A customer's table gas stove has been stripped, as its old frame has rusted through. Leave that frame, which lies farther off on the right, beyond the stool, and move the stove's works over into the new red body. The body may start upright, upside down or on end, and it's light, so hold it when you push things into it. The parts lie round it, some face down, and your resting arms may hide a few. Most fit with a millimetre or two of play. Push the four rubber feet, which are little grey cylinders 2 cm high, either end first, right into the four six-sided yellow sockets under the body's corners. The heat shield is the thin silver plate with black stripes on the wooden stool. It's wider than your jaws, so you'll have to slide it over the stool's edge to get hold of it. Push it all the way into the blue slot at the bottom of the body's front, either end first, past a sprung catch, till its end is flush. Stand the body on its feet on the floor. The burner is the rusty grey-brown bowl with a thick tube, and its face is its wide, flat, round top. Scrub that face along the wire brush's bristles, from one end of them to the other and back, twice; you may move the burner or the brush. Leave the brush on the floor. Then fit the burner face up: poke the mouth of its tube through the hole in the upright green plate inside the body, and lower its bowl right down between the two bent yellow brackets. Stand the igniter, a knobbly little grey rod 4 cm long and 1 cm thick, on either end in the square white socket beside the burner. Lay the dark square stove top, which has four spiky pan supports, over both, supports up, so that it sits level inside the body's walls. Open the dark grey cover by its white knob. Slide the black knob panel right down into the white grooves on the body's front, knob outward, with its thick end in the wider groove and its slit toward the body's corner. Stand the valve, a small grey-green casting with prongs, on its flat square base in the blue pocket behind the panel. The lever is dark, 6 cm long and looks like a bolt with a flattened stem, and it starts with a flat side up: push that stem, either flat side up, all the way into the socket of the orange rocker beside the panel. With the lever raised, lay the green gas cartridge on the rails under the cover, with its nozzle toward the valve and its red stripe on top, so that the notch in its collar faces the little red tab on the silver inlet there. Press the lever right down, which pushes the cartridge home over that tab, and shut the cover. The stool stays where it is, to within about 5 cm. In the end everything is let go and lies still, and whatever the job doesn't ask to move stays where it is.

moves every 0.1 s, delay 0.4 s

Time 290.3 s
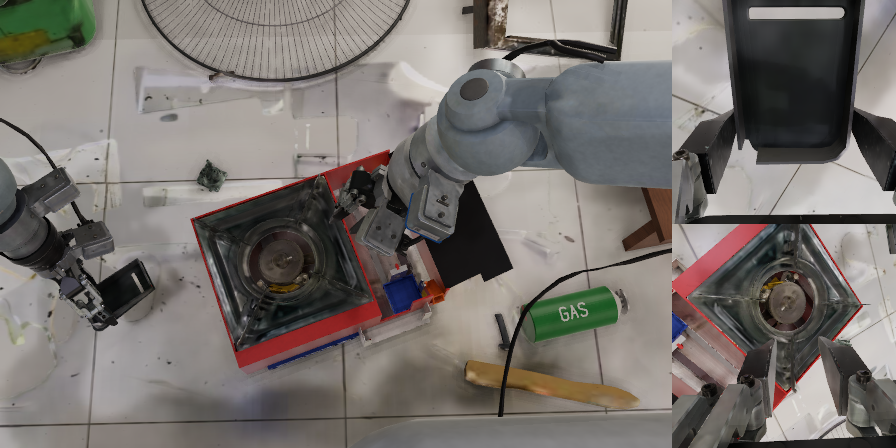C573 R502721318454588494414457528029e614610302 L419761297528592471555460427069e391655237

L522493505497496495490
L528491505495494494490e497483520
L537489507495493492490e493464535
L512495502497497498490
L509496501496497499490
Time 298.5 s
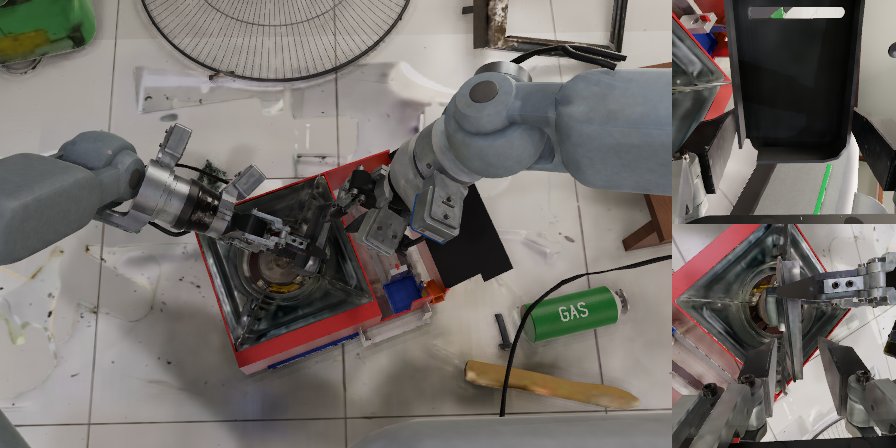C573 R502721318450586495417453529029e617614300 L496736310587542475539409484069e403635278

L498503499
L498503499
L498502499
L498502500
L499501500
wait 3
R496508500
R493514501499500499500
R492517500
R494514500
R495512500
R495510500
R496509500
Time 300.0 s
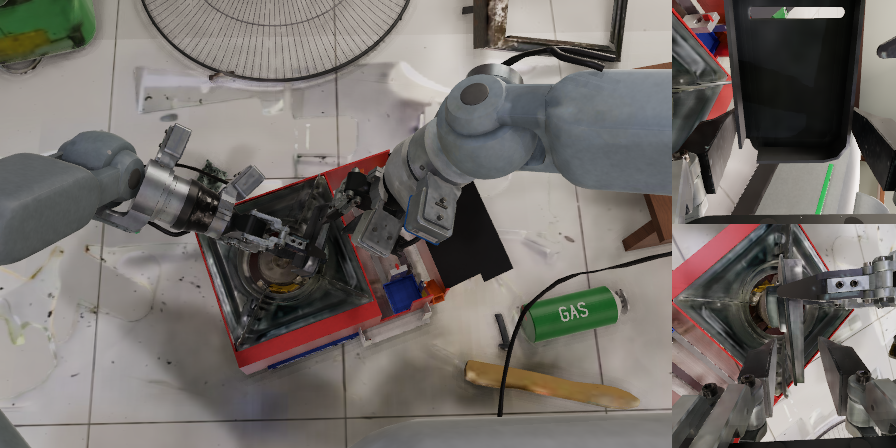C573 R500724318451587494416454529029e614615301 L496737310587543475540410483069e403635278

R496508500500501499500
R496508500
R496507499
R498506499499501500471
R499503499499500500471
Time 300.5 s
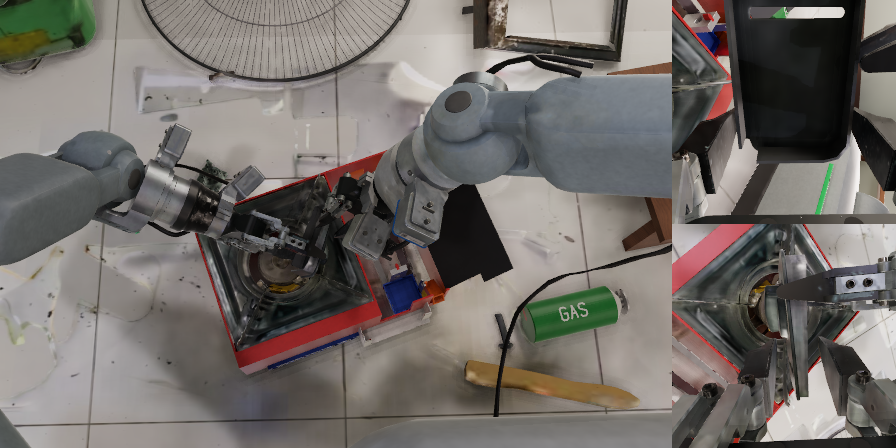C573 R498728319451587494416455529029e611618303 L496737310587543475540410483069e403635278

R499502500499500500481
R500502500500500500489e502505499
R500501500500501500489e502505499
R500501500500501500489
hold
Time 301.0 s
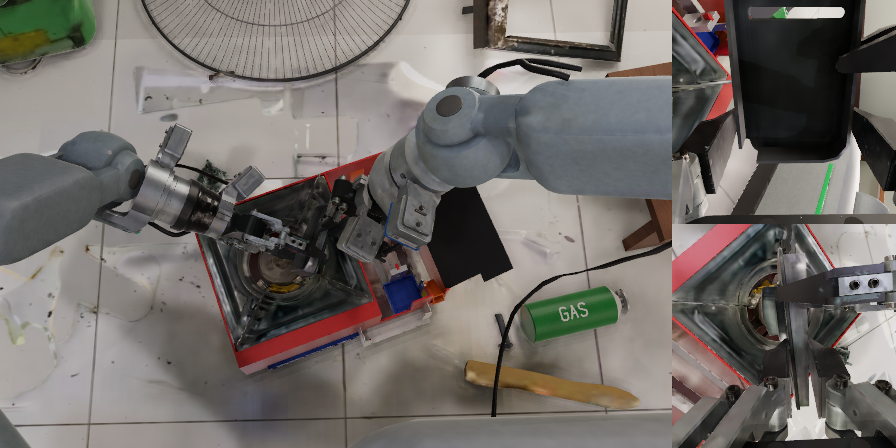C573 R497730319451587494416455530012e610619304 L496737310587543475540410484069e403635278

hold
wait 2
L500500500500500500518
L500500500500500500518
L500500500500500500516
L500500500500500500506
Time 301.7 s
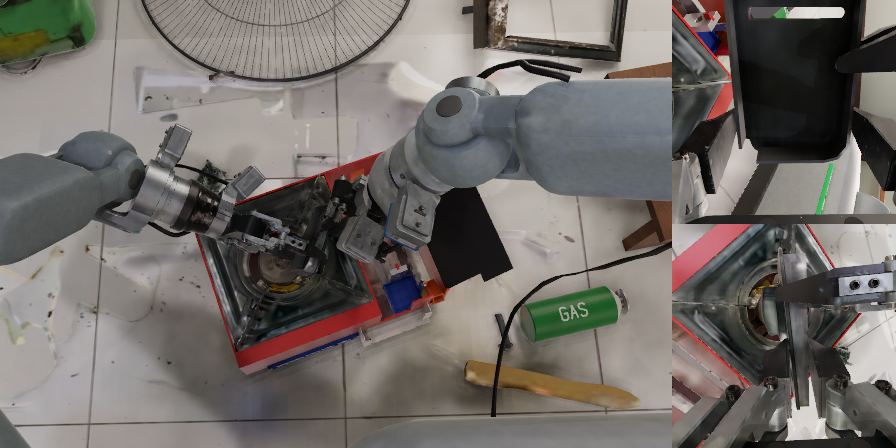C573 R497730319452587494416455530012e610620304 L496737310587543475540410483069e403635278

hold
hold
hold
hold
hold
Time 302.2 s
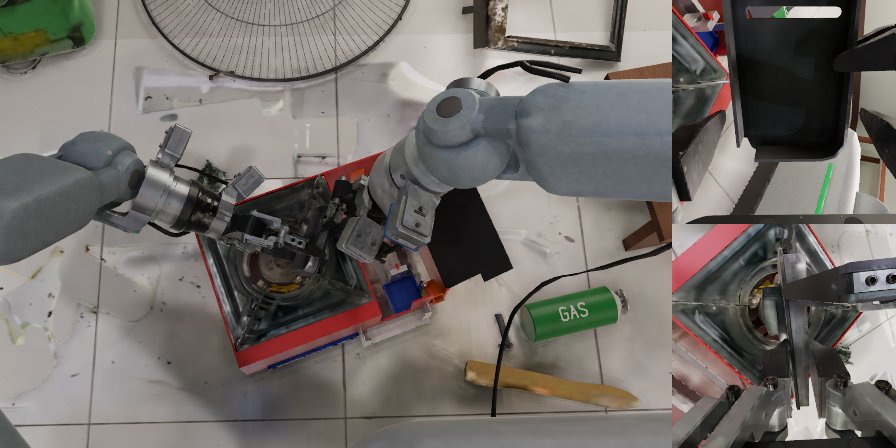C573 R497731319452587494416455530012e610620303 L496737310587543475540410484086e402635278

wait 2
L486494504
L473487508
L471489511
L471492508503499503500e493479498
L467492505505498505500e489474494
L468493505505498505500
R508506494497506498490 L473500501508497508500
R517511488494513496490 L474505497511497511500
R523515481491516495490 L472503495512496512500e478475469
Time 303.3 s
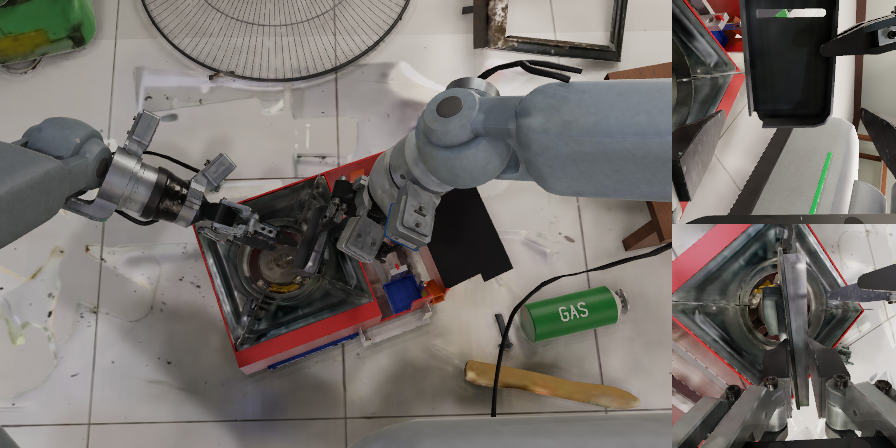C573 R497731319452587494416455530012e610620303 L484732313586545476541411482086e399629276

R524516478491516495490 L475503495512496512500e481477469
R524517479491517494490 L475503495512497512500
R524517478491517494490 L475504494513497512500
R523516479491517494490 L475504495513496512500
R524516479491517495490e516516486 L476503494512496511500
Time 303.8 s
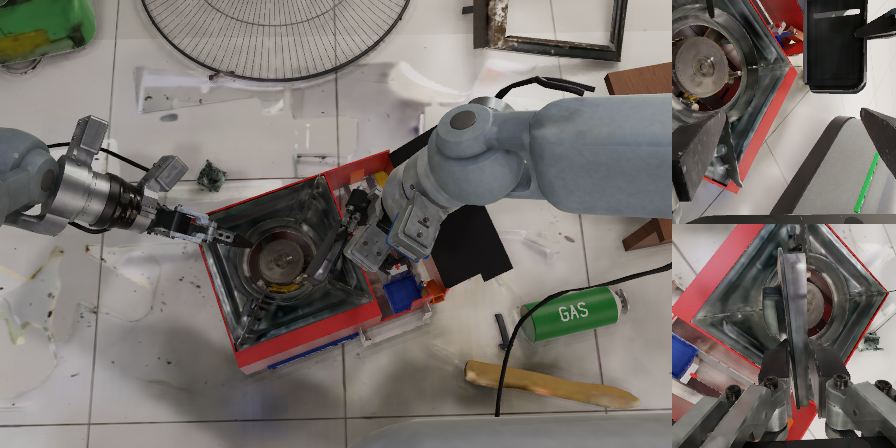C573 R504735315455589496421463549012e614622301 L469734314577563491558424470086e390619265

R523515480491517495490e516517485 L488501496507498506500
R523515480491517495490 L499499498
R521514481491517495490
R521514482492516495490
R512508488495510497490
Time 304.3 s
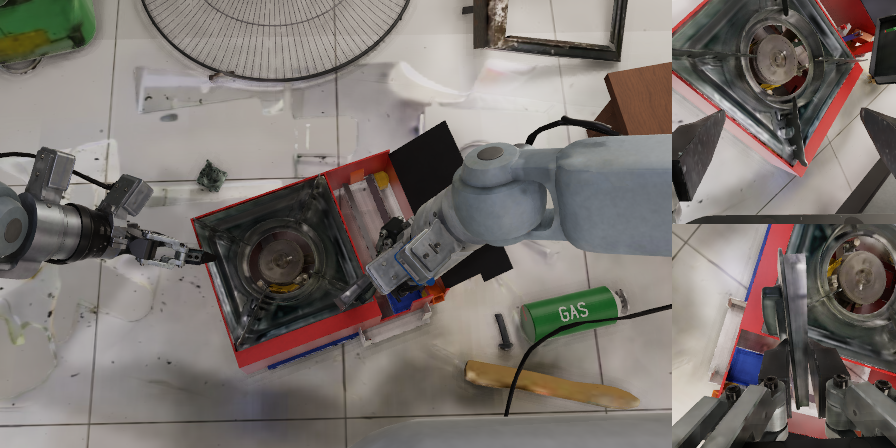C573 R516743306463593495438480576012e621628296 L455737312562578511574446461086e382613247

R505510493497505499490
R502513497498503500490
R504516497499503499490
R503514497
R503511496499501499490
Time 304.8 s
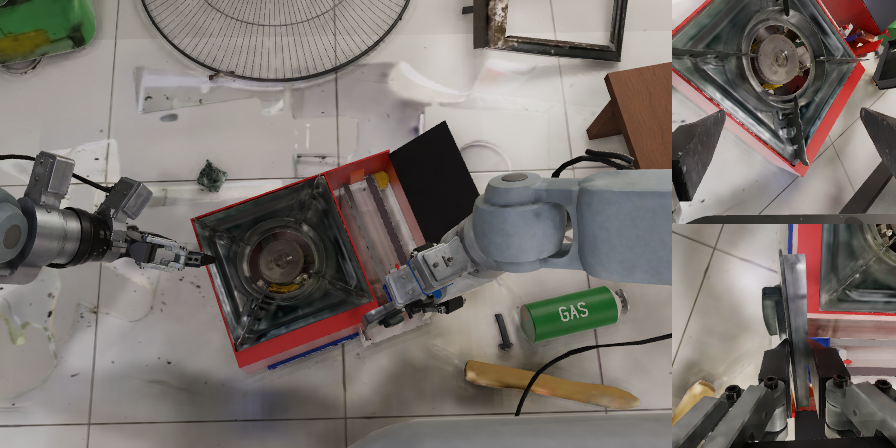C573 R525750299469595491458494591012e626633290 L455736312562578512575447460086e382613246

R504511497498501499490e496500504 Le501495504
R506512497498502498490e496499504 Le501495504
R508513497499502498490
R509515496499502498490
R511517496499501497490
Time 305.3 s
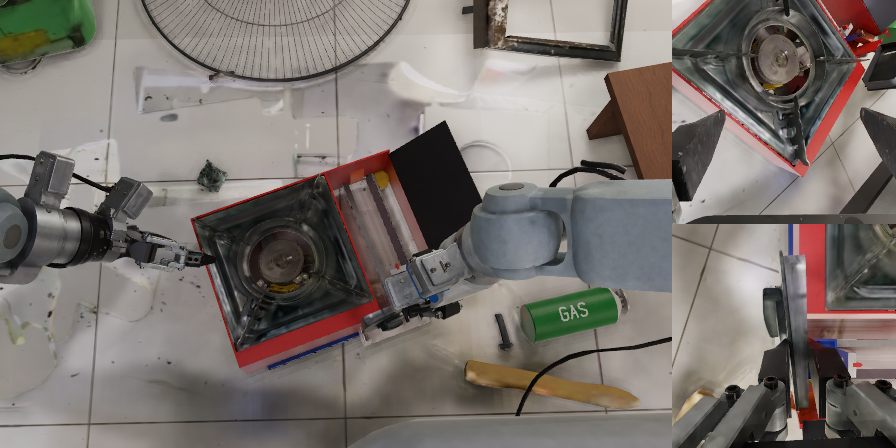C573 R525755298468594491461495592012e626636290 L455736312562578512575447460086e382613246

R500500500500500500490 L500500500
hold
R503496499
R503496499
R502497500
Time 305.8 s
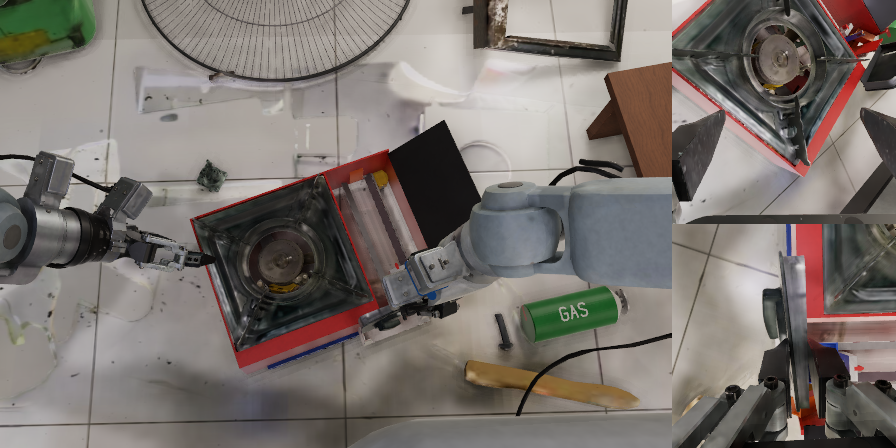C573 R524755298467594491462496593012e625635291 L455736312562578512575447460086e382612247

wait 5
R505498495497501504490
R508496491495501507490
R508498494497502505490
R503505497
R500509498499500501490
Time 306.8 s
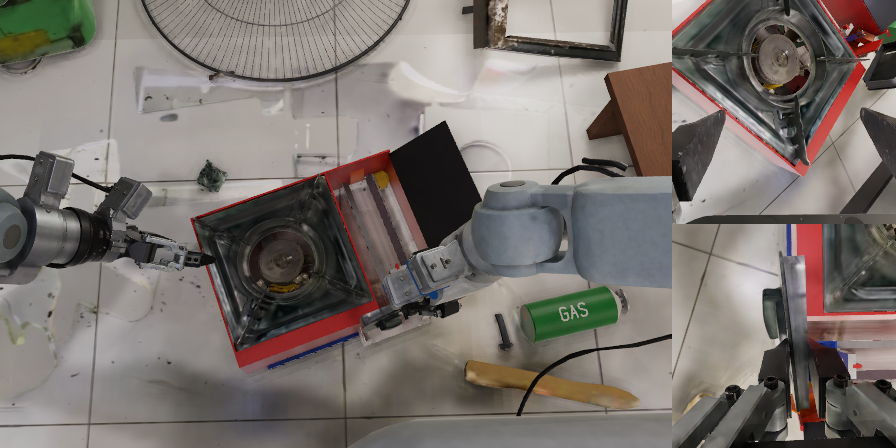C573 R525754298466594490462496593012e626635290 L455736312562578512575447460086e382612247

R500510500
R501509501
R500509500
R500509500
R500509501
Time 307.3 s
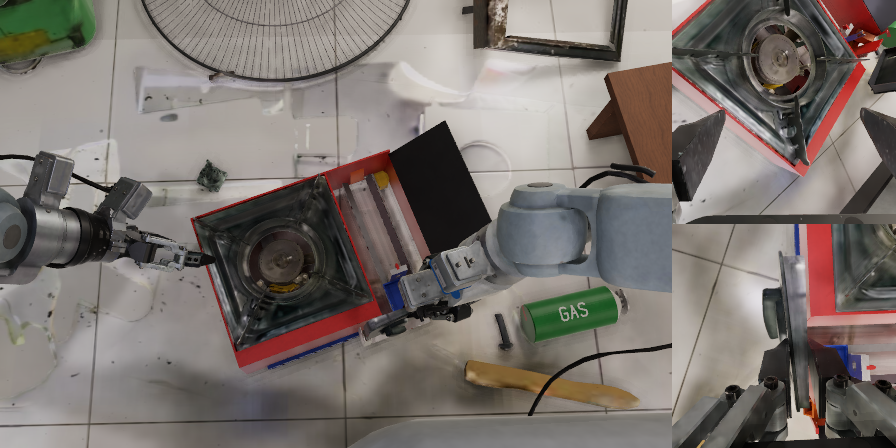C573 R527754296461591487464498593012e630635286 L455736312562578512575447460086e382612247

R500507501
R500505500
R500503499
hold
hold
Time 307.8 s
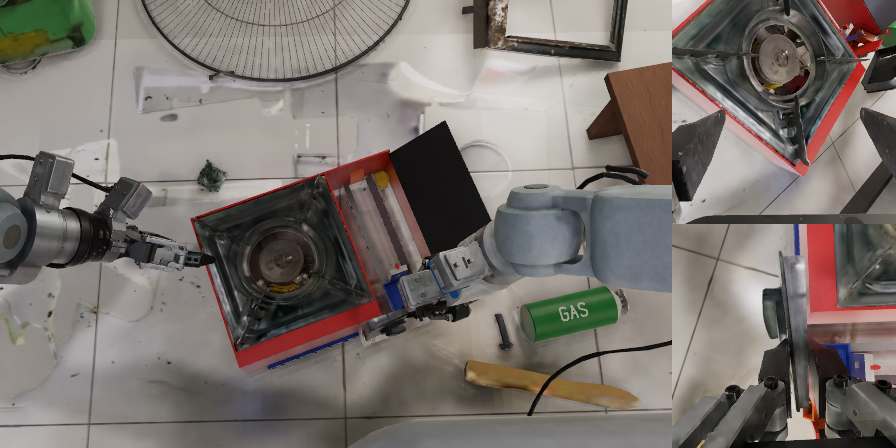C573 R527758297461591487464498593012e629636287 L455736312562578512575447460086e382612247

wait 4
R499502502499500501490
R499505503
R500505504
R499505504499500501490
R498505504
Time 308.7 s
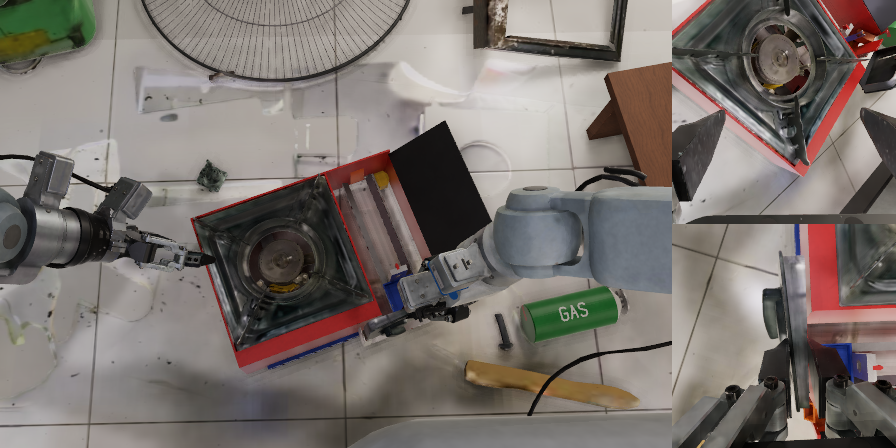C573 R527759297460591487464498593012e628637287 L455736312562578512575447460086e382612247

R500505504
R499505503
R500506503
R500504502
R501504503
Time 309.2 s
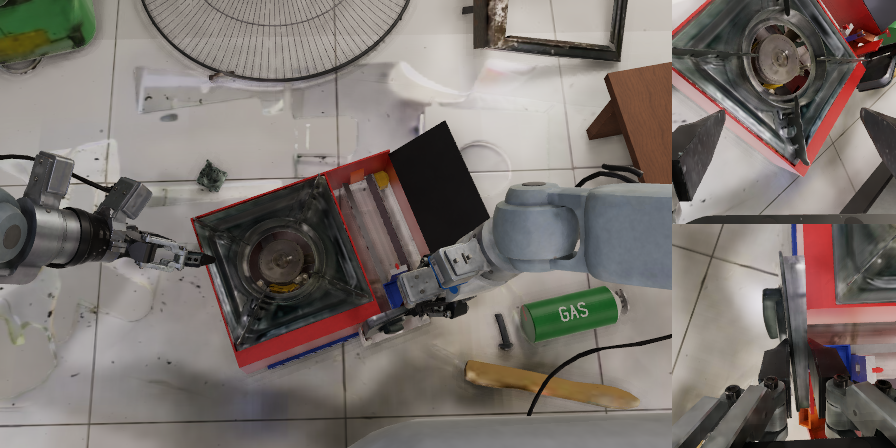C573 R527762298459590485464499593012e627639288 L455736312562578512575447460086e382612247

R501505503
R502506503
R502506503
R502507503
R502507503
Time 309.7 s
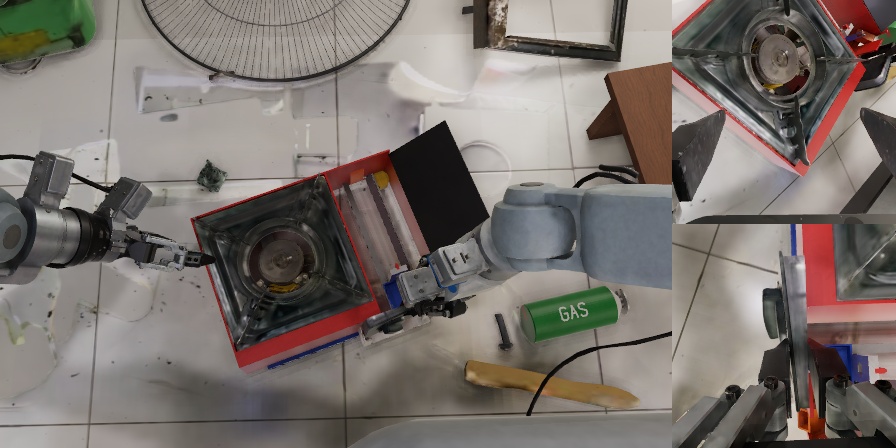C573 R527764298459590485464499593012e626640288 L455736312562578512575447460086e382612247

R502507503
R501507502
R500505502
R500505502500500499490
R499506502499500498490
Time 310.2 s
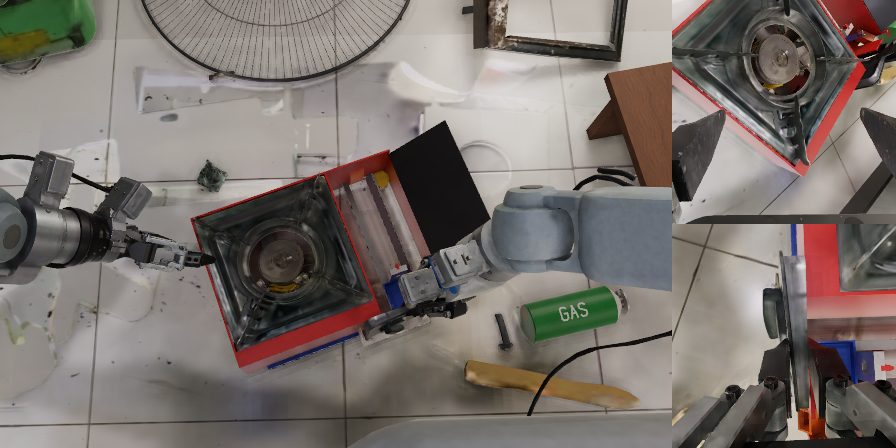C573 R528767299459590485464499593012e625641288 L455736312562578512575447460086e382612247

R500505501
R500506501500501498490e498506499
R500507501501501498490
R498505500
R498505501501500498490
